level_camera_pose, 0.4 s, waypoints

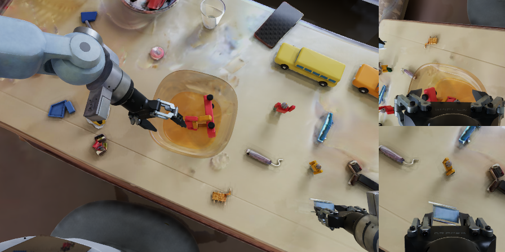R 373 802 3, -2 97 25, 100 0 8, 50. L -32 748 199, 57 79 -25, -81 59 4, 96. Camera 869, 2 96 27, 100 -2 0
R593700251498597525600500508050 L492687300557579475419559504096

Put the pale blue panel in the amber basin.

R569695271491597524593500536036 L466692299517594471420530552084
